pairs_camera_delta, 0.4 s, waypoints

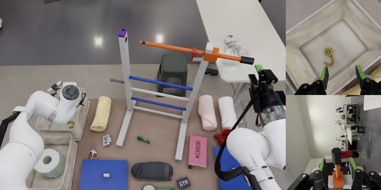R 414 -85 805, -4 -83 56, -1 56 83, 53. L -403 63 1203, -33 21 92, 59 -71 37, 61. Camera 1233, 0 -55 -84

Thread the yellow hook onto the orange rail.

R: position x=+0 y=+0 z=+0 rotation rx=+0.0 ry=+0.1 rz=+0.1 grip=+1 | L: position x=-56 y=+83 z=+109 rotation rx=-8.4 ry=+0.7 rz=-6.2 grip=-1
